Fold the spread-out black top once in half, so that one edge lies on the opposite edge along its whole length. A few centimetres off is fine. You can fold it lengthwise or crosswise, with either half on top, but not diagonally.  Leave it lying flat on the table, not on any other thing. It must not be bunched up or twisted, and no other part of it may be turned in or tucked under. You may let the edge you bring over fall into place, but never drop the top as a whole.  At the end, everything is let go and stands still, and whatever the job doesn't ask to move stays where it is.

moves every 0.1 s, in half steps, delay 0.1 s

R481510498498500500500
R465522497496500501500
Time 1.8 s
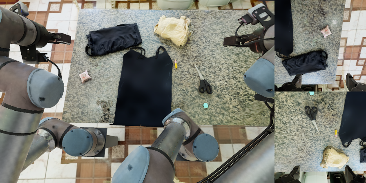C573 R592623336503586551400500506087 L422627343501589546400500503087

R427542494492502502500
R398558491488502500500
R367578487484504501494
R346592485482504501494
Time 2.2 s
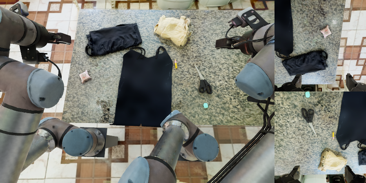C573 R585627336503588548400500507087 L422627343501589546400500503087

R332602484480504502491
R323608482480504502490
R319614482478504502492
R317616481478504502493
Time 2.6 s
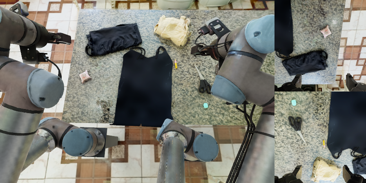C573 R565639334503591541400499508080 L422627343501589546400500503087

R317618481478506502493
R317618481478506502494
R317620481478506502493
R319622480478504502494
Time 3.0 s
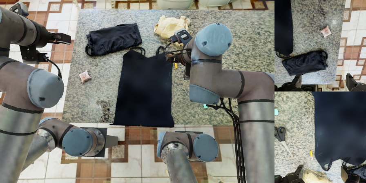C573 R543653332502595532401499511074 L422627343501589546400500503087

R321626480478504502493
R321628480478504502494
R323632480478504502494
R325634479478504502494
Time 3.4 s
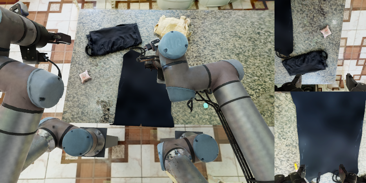C573 R522668331502597523401499513068 L422627343501589546400500503087

R327636481478504502493
R329636480478504502494
R333640482478504502493
R335644481478506502494
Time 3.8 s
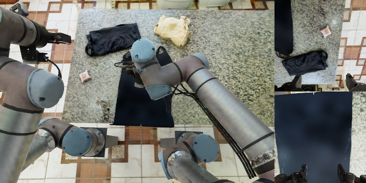C573 R501684328501599514401499514062 L422627343501589546400500503087

R342652482478506502494
R346656483476506503494
R363654486482504501500
R377648487486502501500
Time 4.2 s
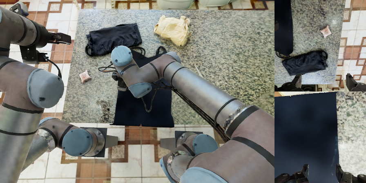C573 R482701326500600505401500517056 L422627343501589546400500503087

R400632489492502500500
R419616491
R442590495
R460568496
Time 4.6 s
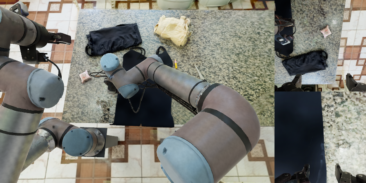C573 R470718325500600500402500518054 L422627343501589546400500503087

R475544499
R485526499
R492514500
R494506501
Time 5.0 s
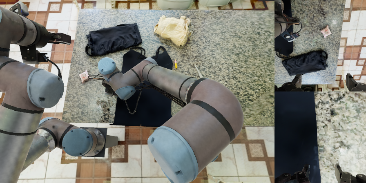C573 R466724325501600500402501518054 L422627343501589546400500503087

R496504501
hold
hold
hold
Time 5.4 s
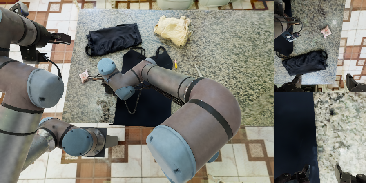C573 R466725325500600500402501518054 L422627343501589546400500503087

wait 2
R502500500
R502502500
R502504500
R502506500
R502506500
R504508497
R504510499
R504510499
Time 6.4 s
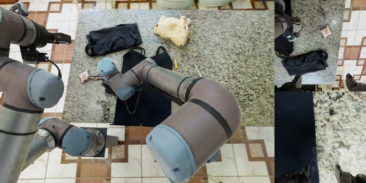C573 R466725325500600500402500518054 L422627343501589546400500503087

R504510499
R504508499
R504508499
R504508499
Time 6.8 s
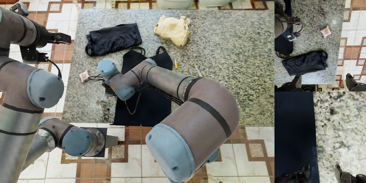C573 R466726325500600500402500518054 L422627343501589546400500503087

R504510499
R504510499
R502508500
R502508498
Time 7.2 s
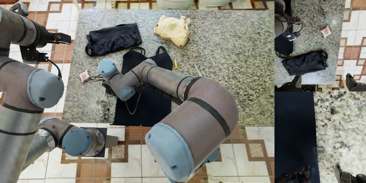C573 R466727325500600500402500518054 L422627343501589546400500503087

R502508498
R502510498
R502510498
R502512500
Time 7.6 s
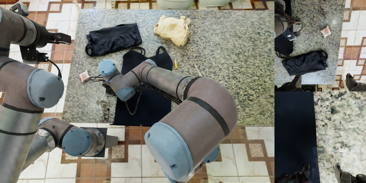C573 R466728325500600500402500518054 L422627343501589546400500503087

R502512500
R502510500
R502510500
R502510500
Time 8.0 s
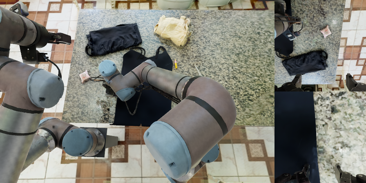C573 R466729325500600500402500518054 L422627343501589546400500503087

R502510498
R502510498
R502510498
R502512498
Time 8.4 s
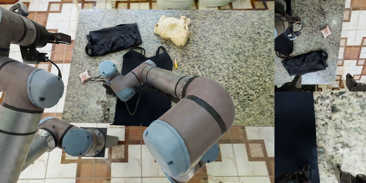C573 R466730325500600500402500518054 L422627343501589546400500503087

R500500500
R500500500
R500498500
R500496500
R500496500
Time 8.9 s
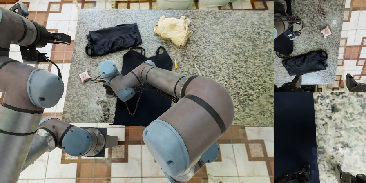C573 R466730325500600500402500518054 L422627343501589546400500503087

R500490500500500500460
R500484500500500500460
R500484500500500500460
R500486500
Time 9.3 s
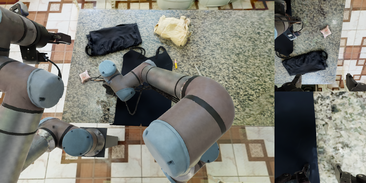C573 R466729325500600500402501518049 L422627343501589546400500503087

R500490500500500500460
R502494500500500500470
R500496500500500500484
R500496500500500500486
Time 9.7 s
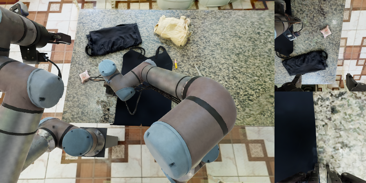C573 R466728325500600500402501518012 L422627343501589546400500503087

R500498500500500500491
R500498500500500500491
R500500500500500500491
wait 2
R500488500502500508491
R500476500503500516491
R500450500506500531491
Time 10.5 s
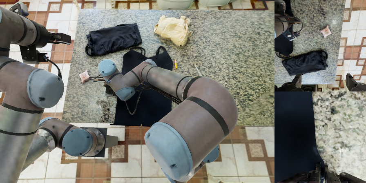C573 R466727325500600500402500518009 L422627343501589546400500503087

R502430498508500543491
R503404495512498559491
R505384495513498569491
R509374494513496577491
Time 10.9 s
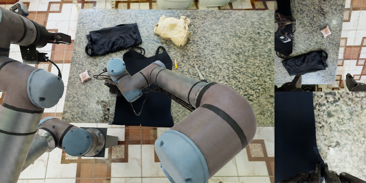C573 R466720325483599503403483517009 L422627343501589546400500503087

R513368493514496581491
R524368495514494581491
R532372498514494581491
R547378499513494579491
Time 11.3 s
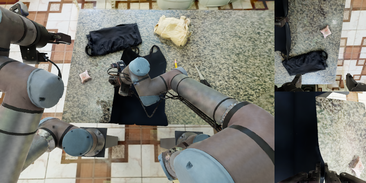C573 R467704324452588507414452514009 L422627343501589546400500503087

R560386503513496577491
R576394503512496573491
R589402505512498571491
R609414503511498569491
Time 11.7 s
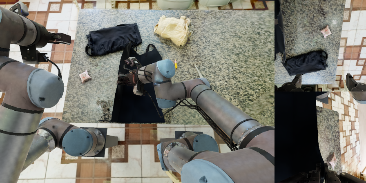C573 R474690324427568509433426510009 L422627343501589546400500503087

R621426503511500565491
R600444503508502551491
R602462500507502546491
R582474500507504535491
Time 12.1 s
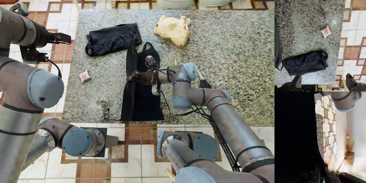C573 R487681325412546510454411506009 L422627343501589546400500503087

R591484496505502534491
R577484497505502527491
R596498491505502534491
R614508488506502540491
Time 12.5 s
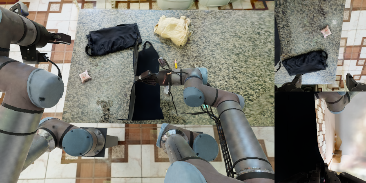C573 R498680324406534511467406504009 L422627343501589546400500503087

R628530485507502547491
R637544481506502554491
R633552482508502553491
R625558482508502553491
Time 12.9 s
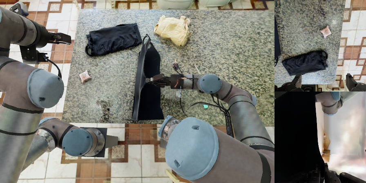C573 R512684323402518512483402503009 L422627343501589546400500503087

R605556486507502546491
R587554487505502538491
R565546489503502528491
R549538492502500520491
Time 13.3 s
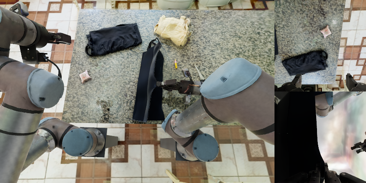C573 R525690321401498512502400500009 L422627343501589546400500503087

R531526494502500512491
R518516497501500506491
R510510498
R504506499
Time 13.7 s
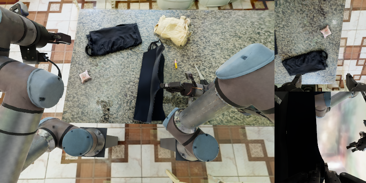C573 R530694320401492513508400499009 L422627343501589546400500503087

hold
hold
hold
hold
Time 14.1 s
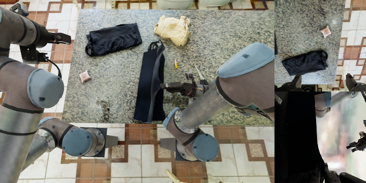C573 R530694320401492513508400499009 L422627343501589546400500503087

hold
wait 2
R500498500500500500540
R500498500500500500540
R500498500500500500540
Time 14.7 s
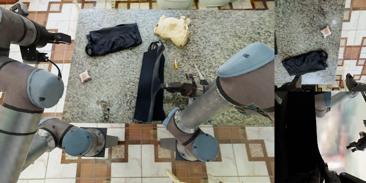C573 R530694320401492513508400499009 L422627343501589546400500503087

R500498500500500500540
R500500500500500500535
R500500500500500500521
R500500500500500500507
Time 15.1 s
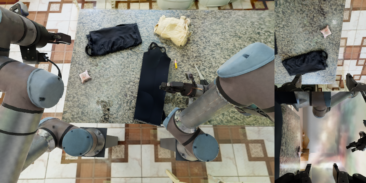C573 R530694320401492513508400499047 L422627343501589546400500503087

hold
hold
hold
hold
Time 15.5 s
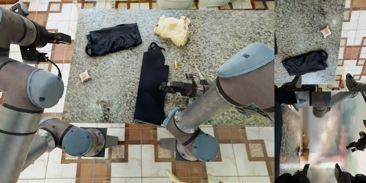C573 R530694320401492513508400499052 L422627343501589546400500503087

hold
hold
hold
hold
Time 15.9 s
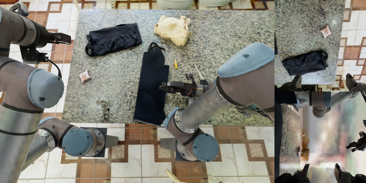C573 R530694320401492513508400499052 L422627343501589546400500503087

hold
R520498498499500496505
R540496494498500490505
R575480489498500480514
R606464488496500470514
R628432485496500460523
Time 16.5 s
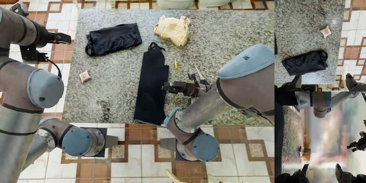C573 R534693320401495513505400500057 L422627343501589546400500503087

R639404483495500454521
R629388483493500454524
R613378482494500456521
R587392485495500466512
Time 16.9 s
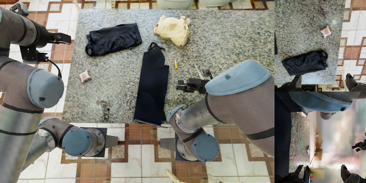C573 R550684318402512512488401501077 L422627343501589546400500503087

R563406488496500478508
R541436492498500488500
R524458495499500494500
R514478497
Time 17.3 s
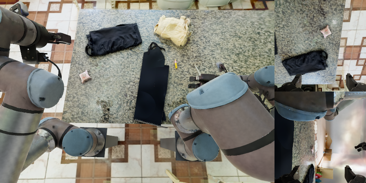C573 R559672317403523512477403503087 L422627343501589546400500503087

R506488499
R504494499
hold
hold
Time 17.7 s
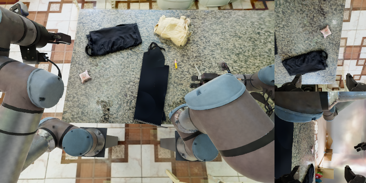C573 R560670317404524512476403503087 L422627343501589546400500503087

hold
hold
hold
hold
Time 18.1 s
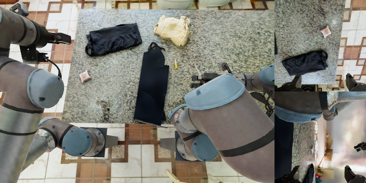C573 R560670317404524512476403503087 L422627343501589546400500503087

hold
hold
hold
hold
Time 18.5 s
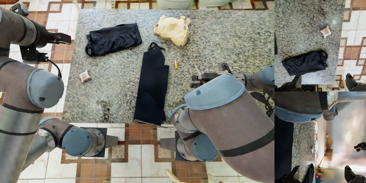C573 R560670317404524512476403503087 L422627343501589546400500503087

hold
hold
hold
hold
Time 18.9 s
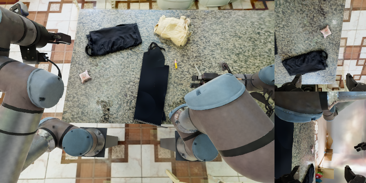C573 R560670317404524512476403503087 L422627343501589546400500503087

done
